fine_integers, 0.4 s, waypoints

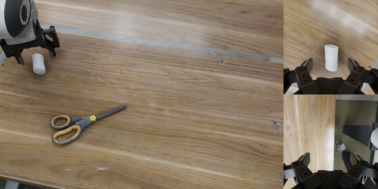R 325 -256 305, -2 -2 -100, -100 0 2, 85. L 626 380 37, 2 -1 -100, -43 90 -1, 73. Camera 95 -11 794, 52 10 -85, 19 -98 0
32531,-25637,30494,22054,-22017,28,8495,62593,38046,3740,-6905,30515,-191,7342

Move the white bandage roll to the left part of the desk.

32529,-25638,30491,22054,-22017,27,8494,62046,37907,12776,-6944,30684,-133,8470
